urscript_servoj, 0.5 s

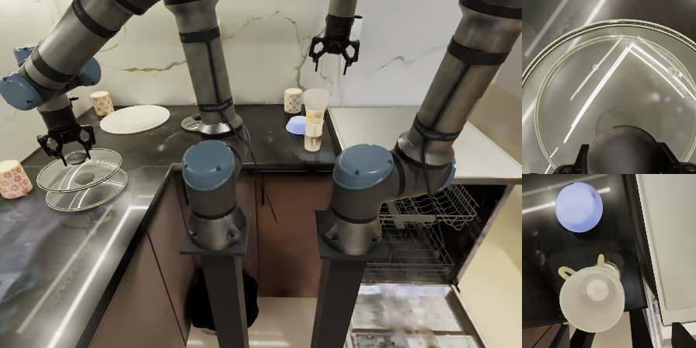R joints -72 -79 -107 -80 93 28, 442 -147 285, 4 8 -100, -17 -98 -8, 87. L joints -6 -96 -118 -56 91 45, 177 625 107, -2 0 -100, 63 -78 -1, 62. Camera -560 5 579, 82 7 -57, 7 -100 -3
servoj([-1.2535, -1.3862, -1.8718, -1.3981, 1.6315, 0.4880]) # right
rq_move(1) # right
servoj([-0.1046, -1.6797, -2.0565, -0.9787, 1.5863, 0.7810]) # left
rq_move(75) # left

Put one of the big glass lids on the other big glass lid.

servoj([-0.0906, -1.6750, -2.0718, -0.9672, 1.5864, 0.7793]) # left
rq_move(192) # left
